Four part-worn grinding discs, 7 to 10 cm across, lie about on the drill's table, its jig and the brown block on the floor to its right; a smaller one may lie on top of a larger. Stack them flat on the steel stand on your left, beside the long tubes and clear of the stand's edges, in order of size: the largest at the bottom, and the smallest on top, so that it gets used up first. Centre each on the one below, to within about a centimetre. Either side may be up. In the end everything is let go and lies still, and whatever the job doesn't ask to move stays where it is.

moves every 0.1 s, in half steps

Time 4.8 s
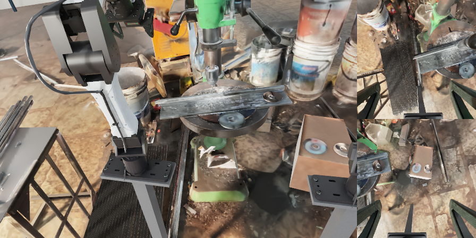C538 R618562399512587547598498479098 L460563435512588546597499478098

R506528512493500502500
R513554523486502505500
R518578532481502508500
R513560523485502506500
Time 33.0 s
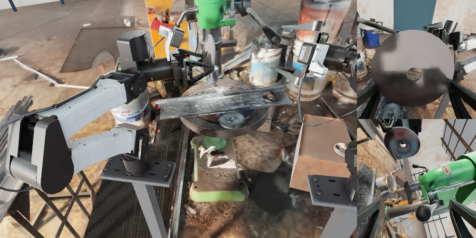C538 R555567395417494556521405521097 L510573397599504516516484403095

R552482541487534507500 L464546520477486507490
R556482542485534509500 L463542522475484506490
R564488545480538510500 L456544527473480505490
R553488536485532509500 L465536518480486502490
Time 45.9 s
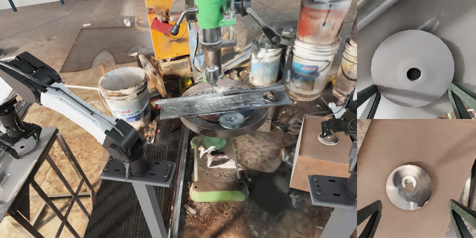C538 R652702450498595532600501503097 L332654416483598508539499592095

R503494502 L505510497
R503496502 L505510497
R502496501 L505510497
R502496501 L505510497
R502496501 L505510497
R502496501 L505510497
L505510497
L505510497
L505510497
L505510497
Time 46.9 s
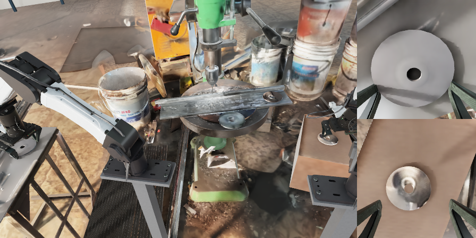C538 R652702450499595532600501503097 L332654416483598508539499592095

L505510497
L505510497
L505510497
L505510497498500499514
L505510497
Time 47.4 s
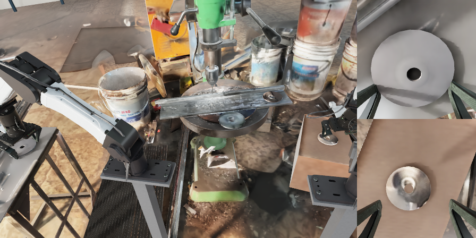C538 R652702450499595532600501503097 L332654417483598508539499592096

L507510495
L512510494
L512510494
L511510496
L511510496
L512510494
L509496495
L511482496
L525458497498502496500
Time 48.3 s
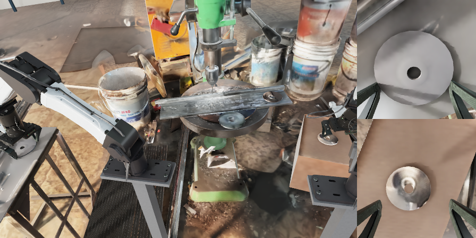C538 R652702450499595532600501503097 L332654416483598508539499592098

L536432500497506495500
L558422504495510496500
L562412515496516502500
L566402523498520506500
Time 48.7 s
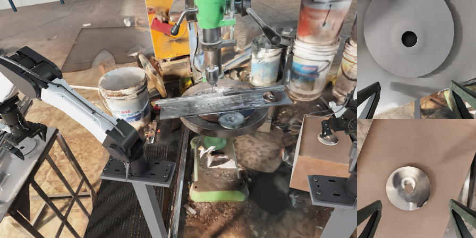C538 R652702450499595532600501503097 L342651414492600504542499591098

L545410527500518510500
L550418524498518509500
L562426515496518505500
L576426514495520503500
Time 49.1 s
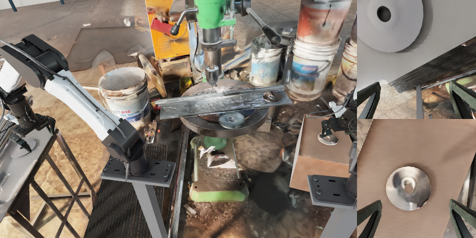C538 R652702450499595532600501503097 L353646416495600503550500587098

L553428516497518508500
L554428515498518509500
L563434507497518508500
L578434505493520505500
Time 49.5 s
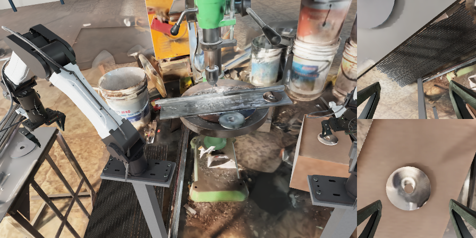C538 R652702450499595532600501503097 L364641416498600501557500582098

L557436509497518508500
L558440507495518509500
L566444501494518508500
L580444499494520508500
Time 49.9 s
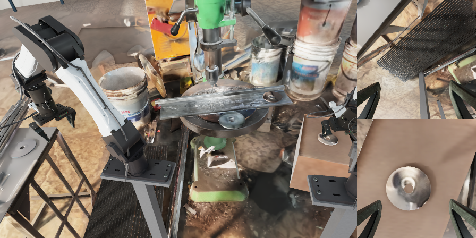C538 R652702450499595532600501503097 L376638416500600498565502576098

L559446503497518508500
L560450501497518508500
L567454499497520508500
L582454499495522506500
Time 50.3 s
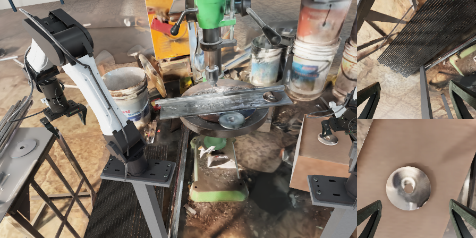C538 R652702450499595532600500503097 L387635416501600495572503570098

L562454503497518508500
L560456501497518510500
L568462497497520510500
L582460496495522509500
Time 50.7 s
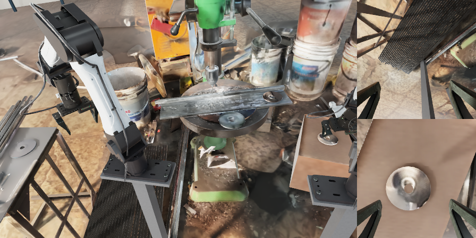C538 R652702450499595532600500503097 L399632416501600492579504561098

L560462498498516509500
L560464498500516510500
L568468495500518510500
L583468494500522510500
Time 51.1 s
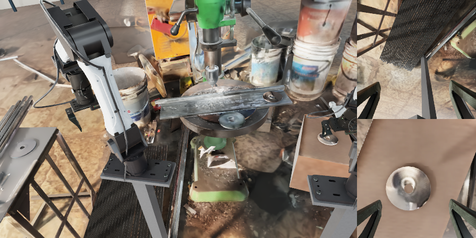C538 R652702450499595532600500503097 L411630415499599490586506550098

L561468497501514511500
L559472496501514511500
L566474493501516511500
L580474492501522511500
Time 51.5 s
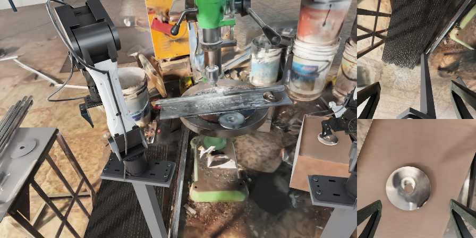C538 R652702450499595532600500503097 L423629415497599489592507539098

L561474494504514511500
L559476493507514511500
L566478491507516511500
L580478489508522509500
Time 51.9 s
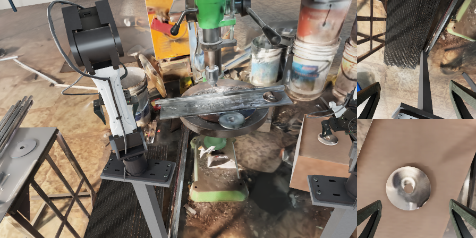C538 R652702450499595532600500503097 L435627414494599490596509526098

L556480490508514509500
L555482488509514507500
L565482485509518507500
L578482485511524506500
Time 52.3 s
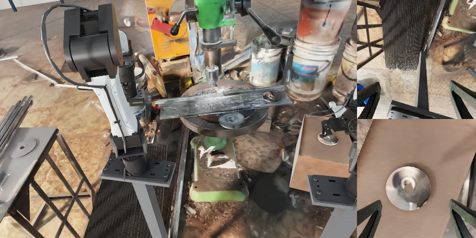C538 R652702450499595532600500503097 L447626413491599493599510511098

L578482485513524505500
L578484482515524504500
L572486480514520501500
L570486482514520501500
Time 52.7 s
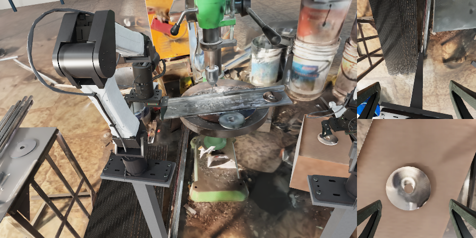C538 R652702450499595532600500503097 L461626410490600499599510493098

L575486482514522498500
L571486484515520497500
L571484484515520494500
L577484486516520492500
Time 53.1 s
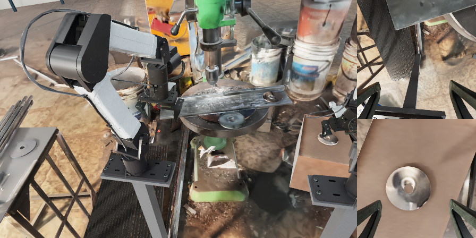C538 R652702450499595532600500503097 L473625407492600504597509476098

L580484489515520491500
L583482494514520488500
L587482502513518487500
L595480508511520486500
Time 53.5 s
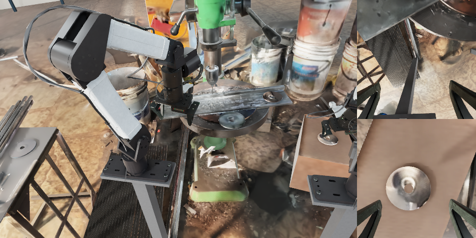C538 R652702450499595532600500503097 L485626405496600509592507462098

L575476511510512487500
L577476515510512487500
L586478519511512486500
L601478523512516484500
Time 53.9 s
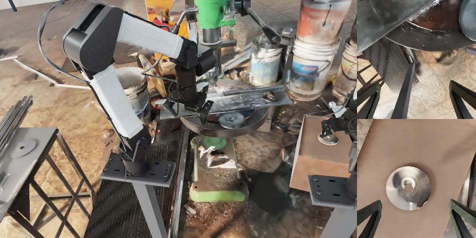C538 R652702450499595532600500503097 L495627406499599510589505454098

L578478518510510487500
L575482521507510488500
L580486525507510488500
L584488525508512486500
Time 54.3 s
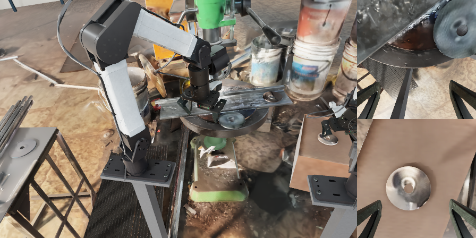C538 R652702450499595532600500503097 L507628410504599512585503448098

L575486518507510488500
L553478514506508489500
L548482507507506491500
L546484506507506491500
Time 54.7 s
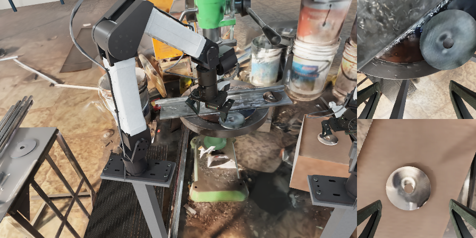C538 R652702450499595532600500503097 L514630411506599512584502445098

L548488504506506492500
L542486505506504492500
L542484505507504491500
L540482504507502491500
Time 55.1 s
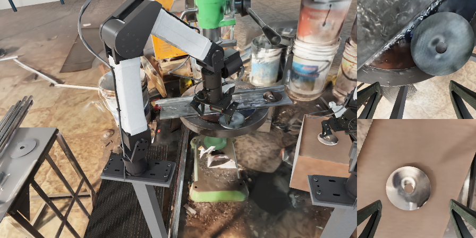C538 R652702450499595532600500503097 L517633411506599512582502443098

L539480505507502491500
L538480504507502491500
L536480506507500491500
L532478505506500492500
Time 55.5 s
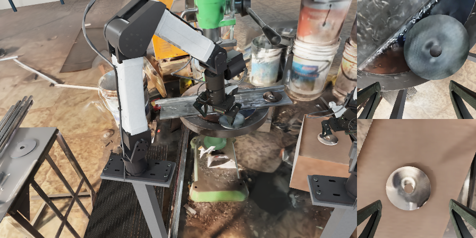C538 R652702450499595532600500503097 L519634411506599512581502441098

L526474505506498492500
L526472505505498491500
L523472506505498491500
L523472506506498492500
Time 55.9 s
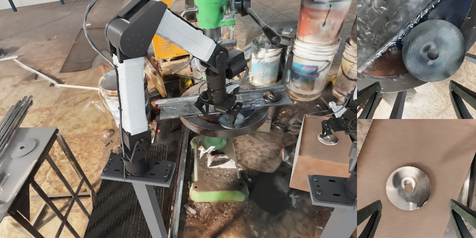C538 R652702450499595532600500503097 L521633411508599513581501442098

L516478502505498494500
L510484500504498495500
L504488501
L503488502
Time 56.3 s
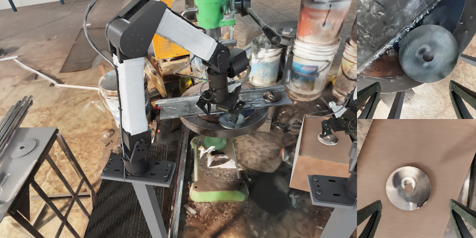C538 R652702450499595532600500503097 L522632411509599513582500442098

L503488502
L502490501
L502494501
hold
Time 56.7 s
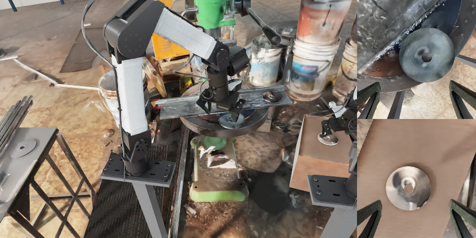C538 R652702450499595532600500503097 L523631412510598514582500442098

hold
hold
L515512494
L533522488
L529524489
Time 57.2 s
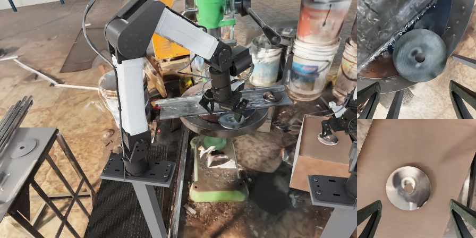C538 R652702450499595532600500503097 L526631410512598515581499441098

L517536498
L505546504499498504500
L502550504498498506500
L494554501498498509500
